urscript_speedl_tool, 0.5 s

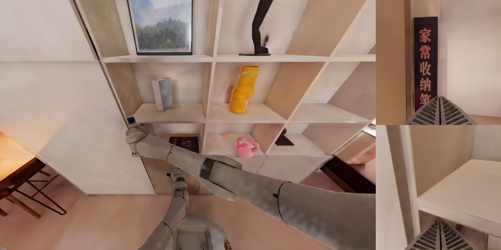R -356 423 569, -46 35 82, 87 0 49, 0. L -47 669 543, 0 17 99, -1 -99 17, 0. Base. Camera 717, 0 59 81, 100 0 0

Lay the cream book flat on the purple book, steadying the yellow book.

speedl(in_tool([0.001, -0.004, -0.001, 0.01, 0.00, 0.00]), a=5) # right
rq_move(255) # right
speedl(in_tool([0.004, 0.015, -0.021, 0.00, 0.00, 0.00]), a=5) # left
rq_move(255) # left
set_base([0.000, 0.000, 0.000])
